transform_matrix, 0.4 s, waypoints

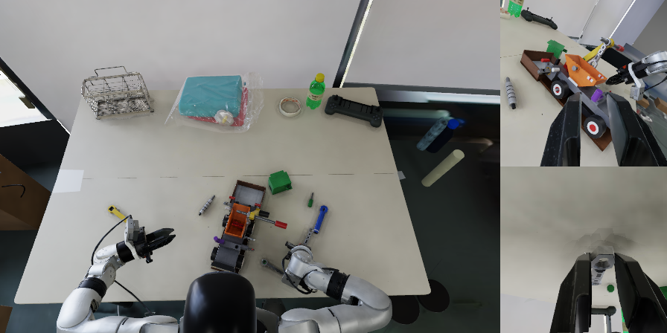R 232 -210 24, 45 -23 -86, 45 89 -1, 18. L 256 170 137, 37 -93 0, -82 -33 47, 20. Camera -5 -37 995, 48 -2 -88, -3 -100 1
right matrix: -0.773 0.451 0.446 0.232 0.385 0.893 -0.234 -0.210 -0.503 -0.009 -0.864 0.024; gripper: 0.018
left matrix: 0.431 -0.822 0.373 0.256 0.178 -0.328 -0.928 0.170 0.885 0.466 0.005 0.137; gripper: 0.020

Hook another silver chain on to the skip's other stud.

right matrix: -0.730 0.619 0.291 0.214 0.668 0.737 0.108 -0.179 -0.147 0.273 -0.951 0.077; gripper: 0.000
left matrix: 0.430 -0.823 0.372 0.256 0.177 -0.328 -0.928 0.170 0.885 0.465 0.005 0.137
